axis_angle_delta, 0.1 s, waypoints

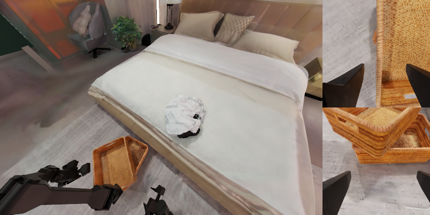R 71 92 294, -10 80 -60, 99 14 2, 85. L -104 540 343, 10 -7 -99, 87 -47 12, 54. Camera 238 92 1154, 45 34 -82, 59 -81 -1

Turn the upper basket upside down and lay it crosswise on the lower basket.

right position: -0.4 0.1 -1.9; rotation: 0.98 -0.09 0.18 0.1; gripper: 8.6
left position: -0.2 -0.2 -1.7; rotation: -0.39 0.83 -0.40 0.2; gripper: 5.5
